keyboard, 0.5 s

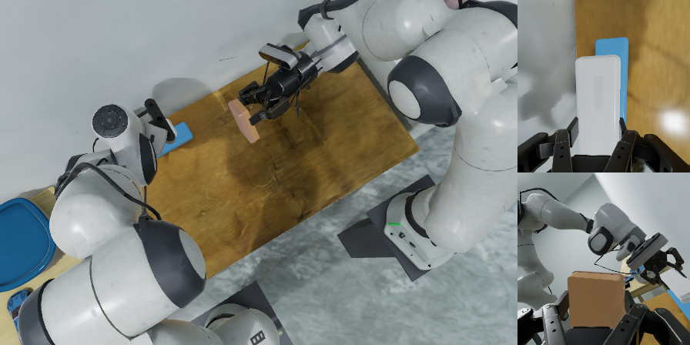R -41 862 347, -75 -9 -66, -60 53 61, 76. L -331 1022 331, -11 98 18, 51 21 -83, 58. Camera 1103, 0 97 23, 100 0 0

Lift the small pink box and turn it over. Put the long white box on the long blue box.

R> x40 L> f1 x40
